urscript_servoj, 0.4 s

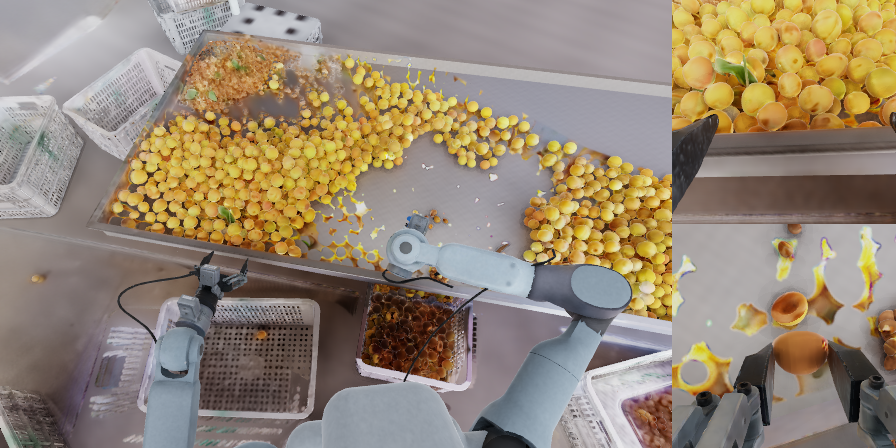R joints -138 -48 106 109 164 8 84, 513 -187 476, 36 -21 -91, -51 -86 0, 34. L joints 77 -46 -51 -121 -45 37 11, 539 323 522, 92 -27 -29, -29 -96 -2, 101. Camera 54 55 1492, 50 -3 -87, -9 -100 -1
servoj([-2.4081, -0.8304, 1.8513, 1.9007, 2.8562, 0.1383, 1.4737]) # right
rq_move(170) # right
servoj([1.3439, -0.8001, -0.8940, -2.1049, -0.7848, 0.6503, 0.1971]) # left
rq_move(0) # left

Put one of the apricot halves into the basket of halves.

servoj([-2.3548, -0.7509, 1.8476, 1.9988, 2.8659, -0.0289, 1.4254]) # right
rq_move(186) # right
